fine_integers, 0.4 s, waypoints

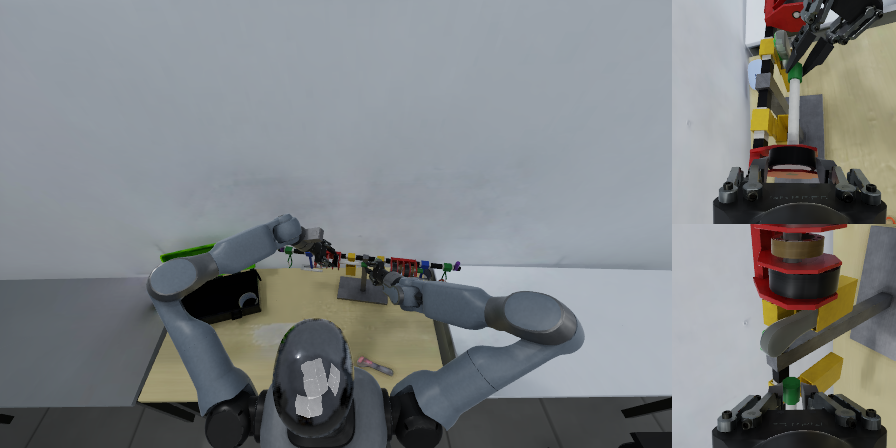R 522 -145 303, 74 38 -55, -63 10 -77, 18. L 541 -21 314, 17 -51 -85, -96 12 -26, 49. Camera -111 -51 1242, 68 2 -74, 0 -100 -3
52244,-14455,30269,-16080,14763,-4048,1781,54129,-2147,31431,18050,-21901,7652,4901

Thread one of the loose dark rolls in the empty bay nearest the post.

52389,-13542,30268,-16113,14644,-4012,0,54080,-2207,31447,18050,-21902,7653,668
